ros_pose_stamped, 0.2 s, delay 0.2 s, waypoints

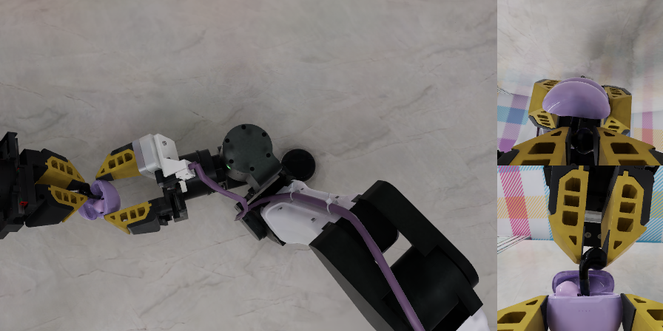R 361 152 89, -18 98 7, 98 19 -2, 49. L 364 183 120, 1 -74 -67, 98 15 -15, 15. Camera 180 -3 780, 28 -3 -96, -10 -100 0
right_pose: {position: {x: 0.3609, y: 0.1519, z: 0.0891}, orientation: {x: -0.440, y: -0.521, z: -0.462, w: 0.567}}
right_gripper: {position: 0.0488}
left_pose: {position: {x: 0.3639, y: 0.1833, z: 0.1196}, orientation: {x: 0.572, y: 0.714, z: -0.311, w: 0.257}}
left_gripper: {position: 0.0155}

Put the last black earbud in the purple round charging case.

right_pose: {position: {x: 0.3582, y: 0.1541, z: 0.0905}, orientation: {x: -0.440, y: -0.522, z: -0.464, w: 0.565}}
right_gripper: {position: 0.0075}
left_pose: {position: {x: 0.3676, y: 0.1821, z: 0.1172}, orientation: {x: 0.578, y: 0.707, z: -0.307, w: 0.268}}
left_gripper: {position: 0.0002}
